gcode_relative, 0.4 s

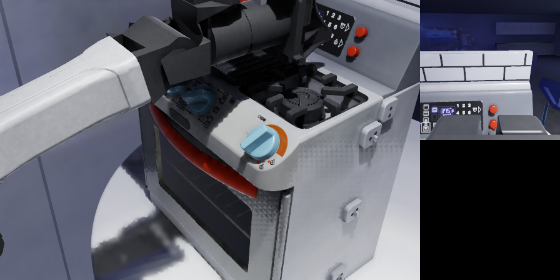R 646 -80 418, 99 -13 1, -13 -99 -1, 0. Camera 147 -413 670, 54 60 -58, 74 -67 0

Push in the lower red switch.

G91 G1 X-0.5 Y0.3 Z0.9 A0.0 B0.0 C-0.2 S0.0
